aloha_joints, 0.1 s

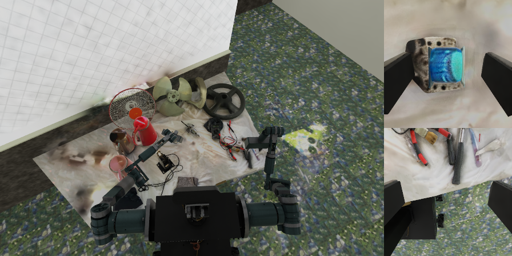R joints -69 74 101 -112 16 133 -3, 435 -415 244, 3 1 -100, -2 -100 -1, 80. L joints -129 -99 145 -44 -22 58 -18, 645 119 46, 29 -16 -94, -48 -88 0, 65. Camera -84 17 1506, 49 -2 -87, -5 -100 -1
[-2.255, -1.726, 2.526, -0.771, -0.377, 1.013, -0.307, 0.81, -1.212, 1.296, 1.764, -1.960, 0.283, 2.322, -0.058, 1.00]

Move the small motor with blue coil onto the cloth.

[-2.257, -1.730, 2.525, -0.756, -0.379, 1.003, -0.303, 0.81, -1.212, 1.296, 1.764, -1.960, 0.283, 2.322, -0.058, 1.00]
